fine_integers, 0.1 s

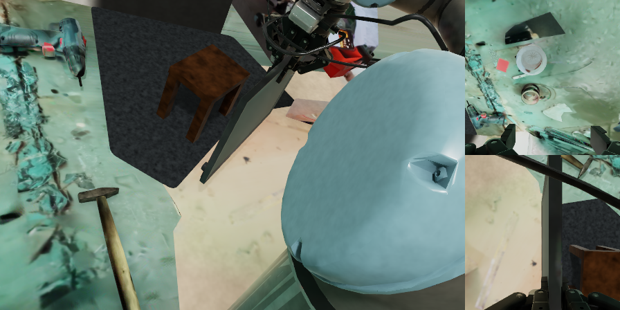R 509 -390 274, 2 3 -100, 74 67 4, 15. L 378 353 422, 49 -3 -87, 1 100 -3, 88. Camera 1 5 708, 54 -42 -73, -25 -91 34
50940,-38999,27359,12700,28678,624,1540,37769,35309,42220,-1,26282,-430,8757

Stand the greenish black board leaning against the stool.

52783,-38627,26547,12859,29007,-910,0,37771,35312,42223,-1,26281,-428,8760
